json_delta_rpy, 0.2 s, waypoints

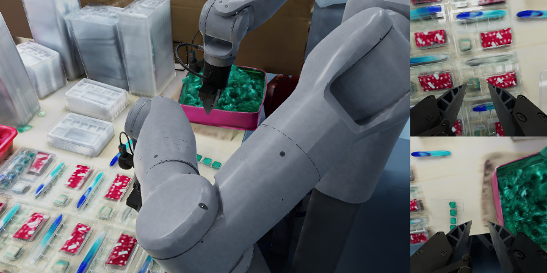R 365 -114 107, 9 1 -100, 6 -100 -1, 30. L 354 203 45, 18 1 -98, 7 -100 0, 43. Camera -28 677 759, 35 -68 -65, -88 -47 2

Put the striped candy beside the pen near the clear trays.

{"right": {"position": {"x": -0.1, "y": 0.0, "z": 0.0}, "rotation": {"roll": 0.1, "pitch": 0.0, "yaw": 0.0}}, "left": {"position": {"x": -4.4, "y": 2.8, "z": 1.2}, "rotation": {"roll": 0.2, "pitch": 0.7, "yaw": 2.4}, "grip": 0.55}}
